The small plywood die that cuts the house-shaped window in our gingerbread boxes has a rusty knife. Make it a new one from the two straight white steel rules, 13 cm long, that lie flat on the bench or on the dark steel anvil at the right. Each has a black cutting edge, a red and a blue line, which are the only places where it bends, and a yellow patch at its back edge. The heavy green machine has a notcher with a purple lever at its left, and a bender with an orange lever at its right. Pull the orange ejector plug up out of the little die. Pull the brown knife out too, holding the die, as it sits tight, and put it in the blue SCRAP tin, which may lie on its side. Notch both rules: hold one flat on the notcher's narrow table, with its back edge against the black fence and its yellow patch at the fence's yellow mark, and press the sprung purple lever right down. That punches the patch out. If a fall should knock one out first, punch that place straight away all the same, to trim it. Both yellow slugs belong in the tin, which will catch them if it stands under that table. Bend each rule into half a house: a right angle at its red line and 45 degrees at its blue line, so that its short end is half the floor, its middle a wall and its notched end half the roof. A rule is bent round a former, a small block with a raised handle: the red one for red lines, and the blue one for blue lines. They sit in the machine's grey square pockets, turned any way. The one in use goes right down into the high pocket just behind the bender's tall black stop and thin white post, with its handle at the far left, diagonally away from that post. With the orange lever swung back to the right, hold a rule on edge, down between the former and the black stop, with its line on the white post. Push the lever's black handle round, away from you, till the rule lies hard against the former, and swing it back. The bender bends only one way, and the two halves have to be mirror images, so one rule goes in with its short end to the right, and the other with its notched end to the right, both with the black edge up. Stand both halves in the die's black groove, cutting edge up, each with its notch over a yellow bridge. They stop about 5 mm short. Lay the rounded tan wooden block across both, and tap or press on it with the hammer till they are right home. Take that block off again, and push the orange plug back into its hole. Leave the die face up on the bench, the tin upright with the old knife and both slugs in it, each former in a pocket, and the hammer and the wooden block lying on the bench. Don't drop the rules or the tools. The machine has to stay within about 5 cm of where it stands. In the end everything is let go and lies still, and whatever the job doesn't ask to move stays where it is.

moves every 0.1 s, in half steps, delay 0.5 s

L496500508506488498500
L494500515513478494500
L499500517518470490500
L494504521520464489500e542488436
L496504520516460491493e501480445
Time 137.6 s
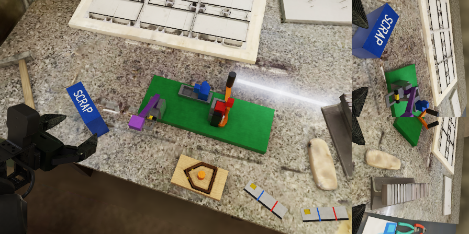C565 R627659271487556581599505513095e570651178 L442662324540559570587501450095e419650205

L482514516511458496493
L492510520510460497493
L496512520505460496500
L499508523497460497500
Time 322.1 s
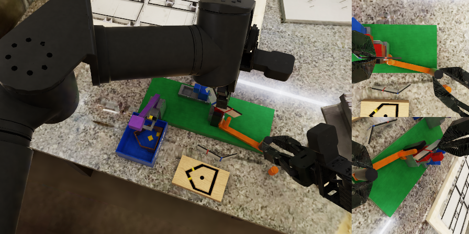C565 R562677316463567565587500550022e608629196 L532662335513599496468501405004e457575297

L504494499
L504494499
L503494501
L504494501
L504494501
L504494501
L504494499
L503498501
L499504503499502498497
L499506503
L497506503
L497504505
L499504504
L499502504
L501502504
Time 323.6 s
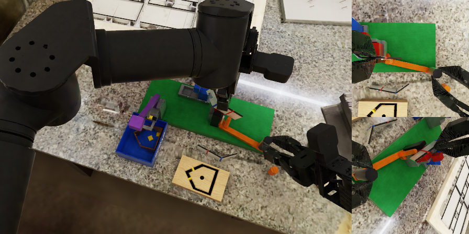C565 R562677316463567565587500550022e608629196 L533663335514599495467500406004e457576297

L501502504499500498497
L499502503499500496497
L497502503498500494497
L499500503498500494497e482518504
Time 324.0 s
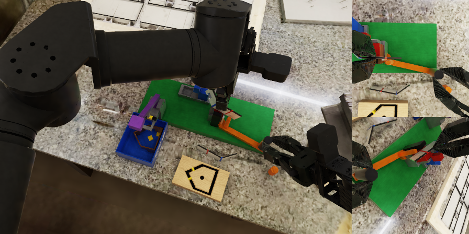C565 R562677316463567565587500550022e608629196 L532664335514599495468500405004e457577297

L499502503496500487497e462526506
L496504501493498477497
L487506504490498470497
L489506504489500468497
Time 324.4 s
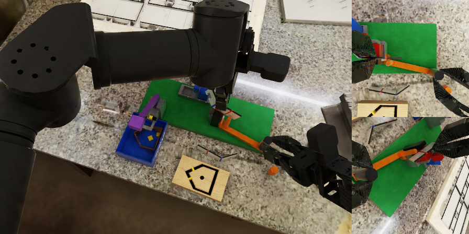C565 R562677316463567565587500550022e608629196 L532665336515599494468500405004e456578297

L487508504489500468497
L489508504489500468497
L489508504491498471497
L490508503490498476497
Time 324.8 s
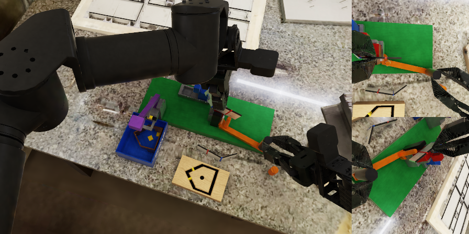C565 R562677316463567565587500550022e608629196 L532665336526596490468500405004e448583298

L496512501495498485497
L497516503498498494497
L502508499
hold
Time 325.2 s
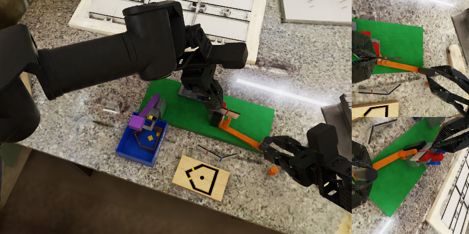C565 R562677316463567565587500550022e608629196 L529667337549586483467500406004e434590297

L502496499
L502496499
L502496499
L502496499
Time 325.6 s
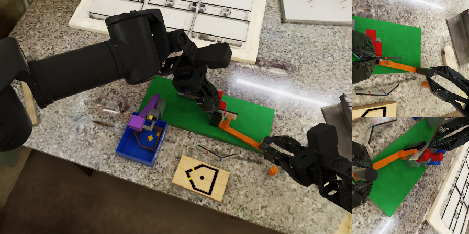C565 R562677316463567565587500550022e608629196 L529670337554582481468499405004e430594295

L502496499
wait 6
L501502502
L501504502
hold
hold
hold
hold
hold
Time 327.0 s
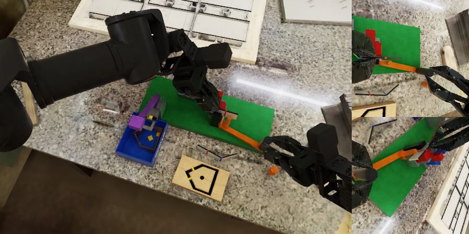C565 R562677316463567565587500550022e608629196 L529670337555582481468500405004e431594295

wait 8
R512504525
R527504552
R529504575
R523504585
R510504589
R503504592
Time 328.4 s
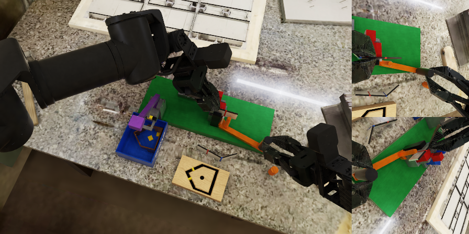C565 R563677316463567565587500550022e608629198 L529670337555582481468500405004e431595295

R487504590
R477504590
R465504585
R455504582
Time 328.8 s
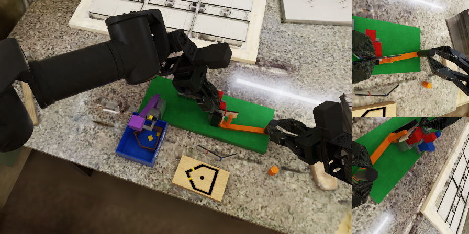C565 R568677331463566565587500550022e606628209 L529670337555582481468500405004e431595295

R442504574
R436504567
R431506554 L504498501
R430506544 L504498501
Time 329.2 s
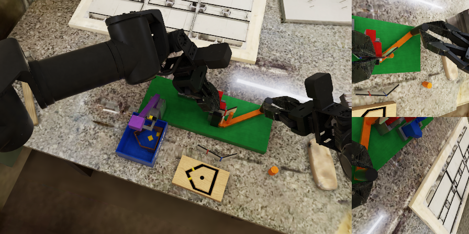C565 R566677348463566565587500549022e600627225 L529670337555582481468499405004e431595295

R446506528
R463506514
R475506508
R478506505
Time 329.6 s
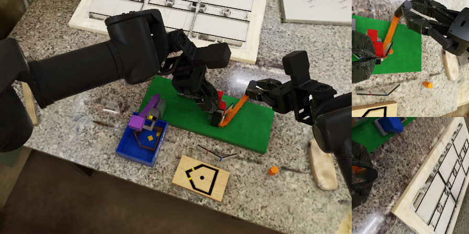C565 R556677363463566565587500549022e590624239 L528670337554582481468499405004e431595295

R480506504
R480506504
R484506503e498490507
R488506502e502492506
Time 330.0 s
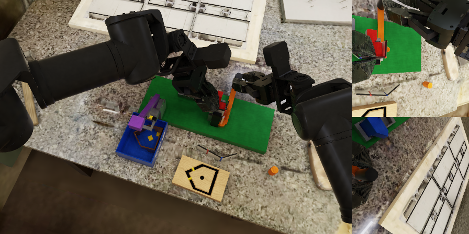C565 R546677368463566565587500549022e582623245 L528670337554582481468499405004e431595295

R500500500
R500500500500500500490
R507500496
R503500497
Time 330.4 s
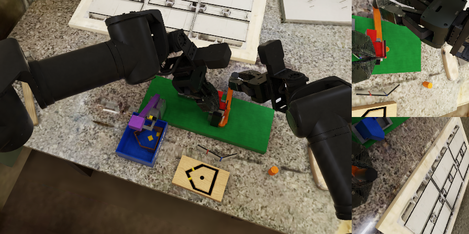C565 R545677369463567565587500549022e581622246 L529670337554582481468499405004e431595295

hold
hold
hold
R528502482
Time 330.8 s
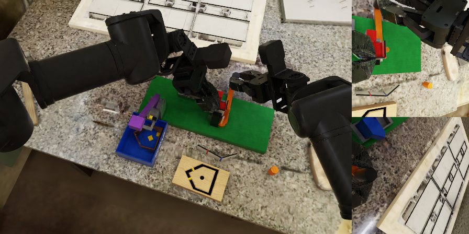C565 R545677369464566565587500549022e582621246 L529670337554582481468500405004e431595295

R557504469
R578504441
R584504422
R575504402
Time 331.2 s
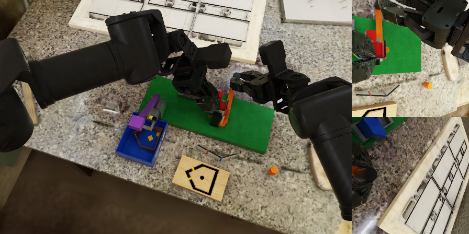C565 R546677369464566565587500549022e584622245 L529670337554582481468500405004e431595295

R561504392
R537504381 L500478500
R520504376 L498456501
R498504377 L498436501
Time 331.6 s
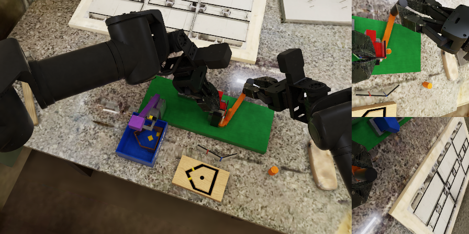C565 R558677361464566566587499548022e592623237 L529670337555582481468500405004e431595295

R479504378 L496432499
R468504401 L493446485
R466504423 L489462474
R480502458 L483486447
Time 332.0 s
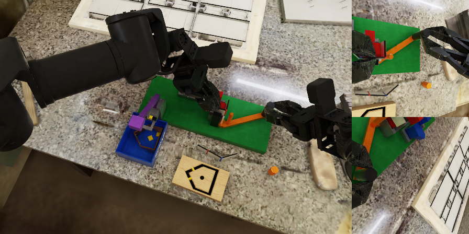C565 R568677340464566565587500548022e605626218 L529668337555582481468500405004e430593296

R495502485 L478500425500504500497e448514483
R506502500 L473524397e440530477
R507502502 L472544383
R506502500 L471560373494506502497
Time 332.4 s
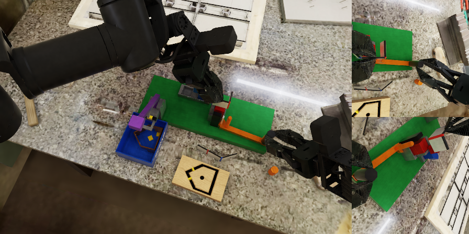C565 R564677319463566565587500549022e611626200 L529656335555582482468500405004e427589296

R506502500 L470566377496506501497
R507502502 L471572379
R507502502 L468576376495504504497e462550466
R507502502 L472570394495506504497e471548469
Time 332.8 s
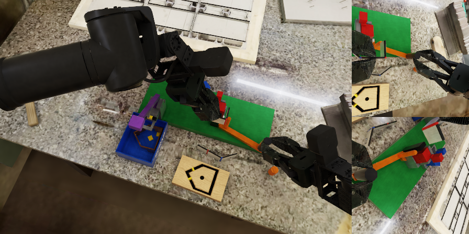C565 R561677315463566565587500549022e611626196 L525657321555582482467502406004e418591292

R507502502 L480562414496504501497
R507502502 L486556452
R507502502 L488556470
R507502502 L492536488
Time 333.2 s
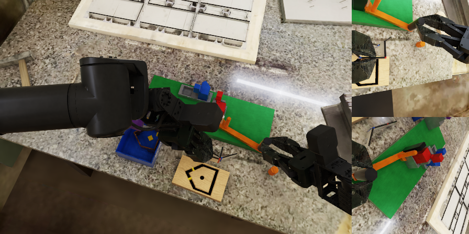C565 R561677315463566565587500549022e611626196 L521669298555581481465502406004e408596287

R507502502 L493518492
R507502502 L498506494
R507502502 L497504497
R507502502 L497504497
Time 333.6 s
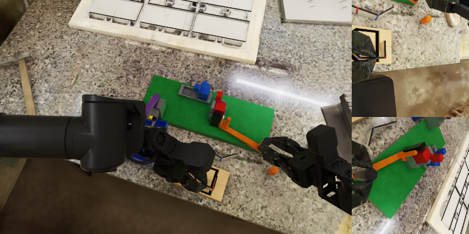C565 R561677315463566565587500549022e611626196 L518680285554581480463501407004e405603283

R507502502 L496504495
R507502502 L496504495
R507502502 L496504495
R507502502 L496504495
R507502502 L496504495
R507502502 L497504497
R507502502 L497504497
R507502502
R507502502
R507502502
R507502502
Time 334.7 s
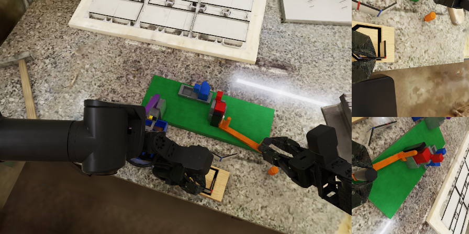C565 R561677315463566565587501549022e611626196 L518683285554582479463501407004e405605282

R507502502
R507502502
R507502502 L500506500
R507502502 L501510502
R507502502 L500510500499502498497
R507502502 L502510499
R507502502 L499512498
R507502502 L500508500
R507502502
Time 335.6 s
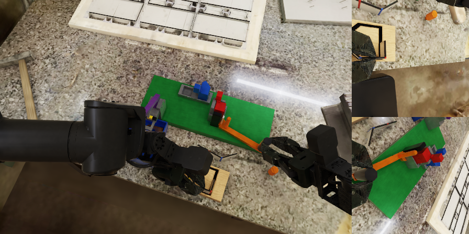C565 R561677315463566565587501549022e611626196 L517684284554582479463500407004e405605282

R507502502
R507502502
R507502502
R507502502
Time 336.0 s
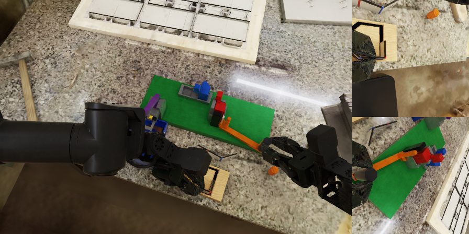C565 R561677315463566565587501549022e611626196 L517686284554581478462500407004e405606282

R507502502
R507502502
R507502502
R507502502
R507502502
R507502502
R507502502
R507502502
R507502502 L500506500
R507502502 L500512500
R507502502 L497510499
R507502502 L497506499
R507502502 L500502500498500501519
R507502502 L498502501498500501519
R507502502 L497500499500500500516
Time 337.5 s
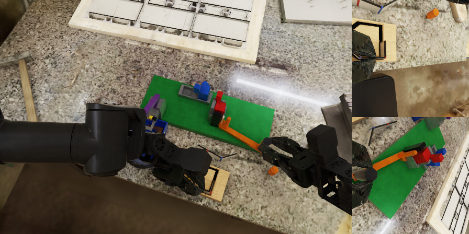C565 R561677315463566565587501549022e611626196 L518687284554581478462500407004e405606282

R507502502 L497500499500500500507
R507502502
R507502502
R507502502
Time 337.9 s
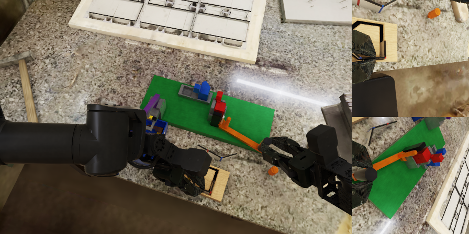C565 R561677315463566565587501549022e611626196 L518688284554581478462500407015e405607282

R507502502
R507502502
R507502502
R507502502 L498480501
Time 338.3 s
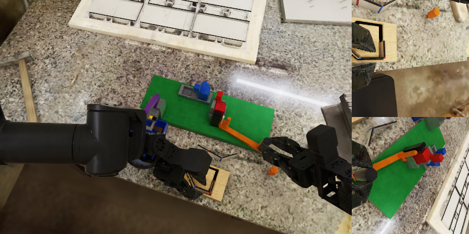C565 R561677315463566565587501549022e611626196 L518688284554581478462500407021e405606282

R507502502 L500460500
R507502502 L504450526503502501505
R507502502 L504454545503506503505
R507502502 L505464580506508506509
R507502502 L506472603509510508506
R507502502 L507496613509512510509
R507502502 L504516610508512510506e559508525
R507502502 L503528592505510509500e554516518
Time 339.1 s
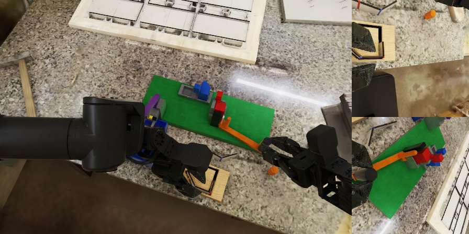C565 R561677315463566565587501549022e611626196 L517682286553582476460499408024e406604283

R507502502 L506528572502506506500
R507502502 L504516539
R507502502 L502506514
R507502502
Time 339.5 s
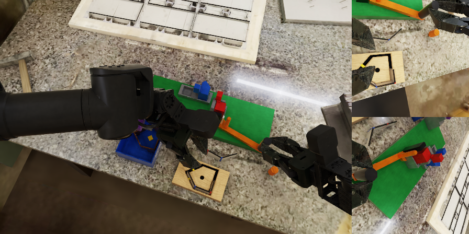C565 R561677315463566565587501549022e611626196 L517679308544587476451501413034e414600289

R507502502
R507502502
R507502502
R507502502
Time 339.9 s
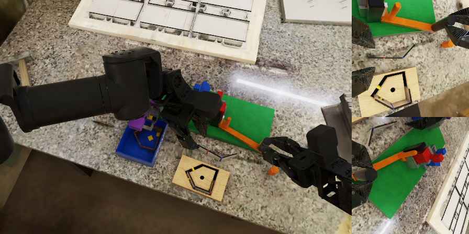C565 R561677315463566565587501549022e611626196 L517683317541588476449500414035e420602291

R507502502
R507502502
R507502502
R507502502
R507502502
R507502502
R507502502 L505520496501500502493
R507502502 L512540492501500502493
R507502502 L509550489500500500494
R507502502 L502548493
R507502502 L499528496
R507502502 L499512496
R507502502 L500502500500500500472
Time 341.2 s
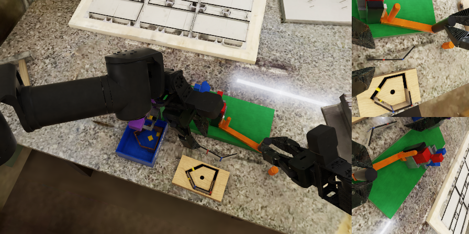C565 R561677315463566565587501549022e611626196 L519685317541588476449501414032e421603291

R507502502 L500500500500500500472
R507502502 L500500500498500501480
R507502502
R507502502
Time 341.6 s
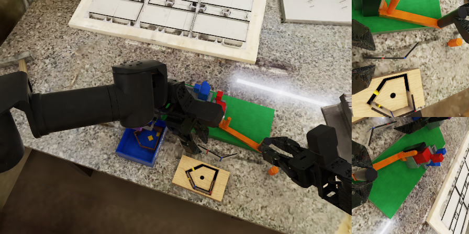C565 R561677315463566565587501549022e611626196 L519692316541588476449501414028e423606290

R507502502
R507502502
R507502502
R507502502
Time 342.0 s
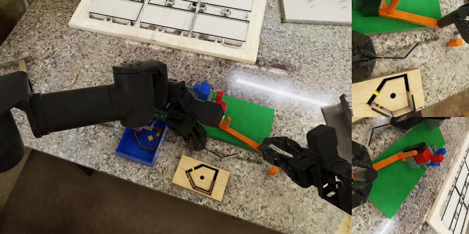C565 R561677315463566565587501549022e611626196 L519692316540588476449500414003e423606291

R507502502
R507502502
R507502502
R507502502
R507502502
R507502502
R507502502
R507502502
R507502502
R507502502
R507502502 L500474500
R507502502 L503448501
R507502502 L518412517504494499497
R507502502 L529394531504488499497
R507502502 L540384538503486497497
R507502502 L547386541503484497497e532470515
R507502502 L549410541504486499497e542480514
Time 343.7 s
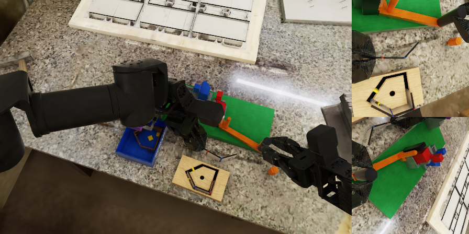C565 R561677315463566565587501549022e611626196 L519690315540588475449498414004e424605291

R507502502 L551432540503488497497
R507502502 L545470540502490499497
R507502502 L543492541502490499497
R507502502 L537514536502492499497
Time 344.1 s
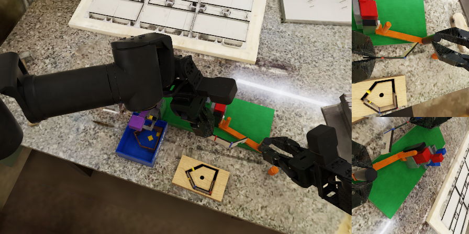C565 R561677315463566565587501549022e611626196 L524671320542588479457498410004e426598293

R507502502 L533524536502492499497
R507502502 L518534522
R507502502 L508540510
R507502502 L499526504
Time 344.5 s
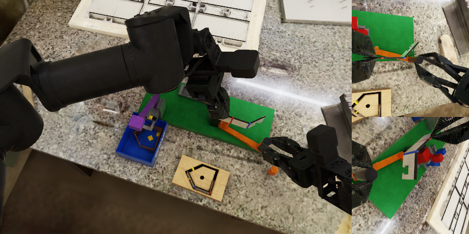C565 R561677315463566565587501549022e611626196 L533661327544588483464500407004e434595296

R507502502 L499510503
R507502502
R507502502
R507502502
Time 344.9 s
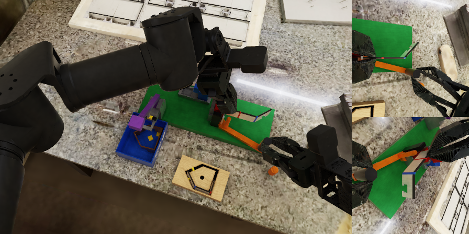C565 R561677315463566565587501549022e611626196 L539666332545588485468500405004e441597296

R507502502
R507502502
R507502502
R507502502
R507502502
R507502502
R507502502
R507502502
R507502502 L496502501
R507502502 L490502503
R507502502 L491502505
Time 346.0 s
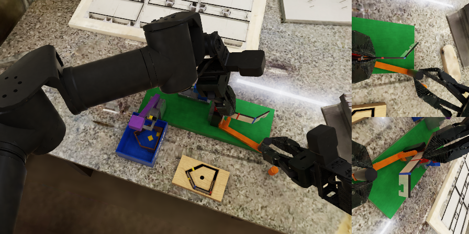C565 R561677315463566565587501549022e611626196 L539668333545588485468500405004e442599296

R507502502 L492502502
R507502502 L496502501
R507502502 L495502504
R507502502 L495502504
R507502502 L495500504
R507502502 L491502505
R507502502 L487502506
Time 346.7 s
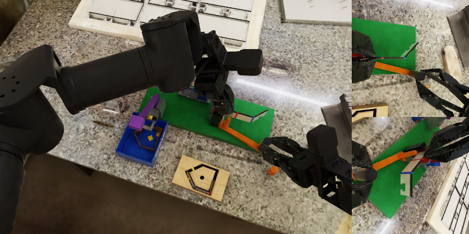C565 R561677315463566565587501549022e611626196 L538668334545588486468501405004e441599296

R507502502 L475506508
R507502502 L466508511
R507502502 L468512511
R507502502 L475512508
